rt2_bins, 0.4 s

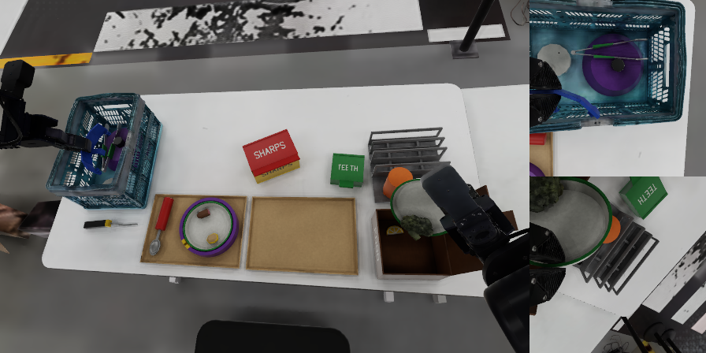R 385 -467 198, 65 -13 -75, 39 -79 47, 5. L 523 363 228, 25 -11 -96, -4 -99 11, 4. Camera 143 -205 858, 41 16 -90, 4 -99 -16

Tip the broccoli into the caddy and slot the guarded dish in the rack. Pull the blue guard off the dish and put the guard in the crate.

0 118 132 137 96 105 134 255 129 128 89 128 128 128 255
